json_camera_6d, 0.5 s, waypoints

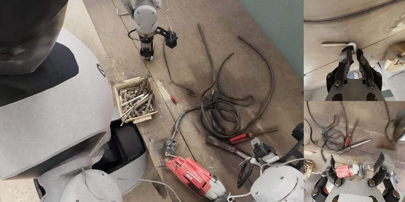R 331 155 536, 44 -7 90, 65 72 -26, 120. L -22 -196 865, 0 46 89, 1 89 -46, 9. Camera 775, 0 -33 -94
{"right": {"position": [0.331, 0.155, 0.536], "rotation": [0.625, -0.692, -0.361, 0.647, 0.718, -0.258], "gripper": 0.120}, "left": {"position": [-0.022, -0.196, 0.865], "rotation": [1.000, -0.004, 0.003, 0.005, 0.890, -0.456], "gripper": 0.009}}

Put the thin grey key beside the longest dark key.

{"right": {"position": [0.331, 0.155, 0.536], "rotation": [0.625, -0.692, -0.361, 0.647, 0.718, -0.258], "gripper": 0.120}, "left": {"position": [-0.022, -0.201, 0.853], "rotation": [1.000, -0.003, 0.004, 0.005, 0.890, -0.456], "gripper": 0.015}}
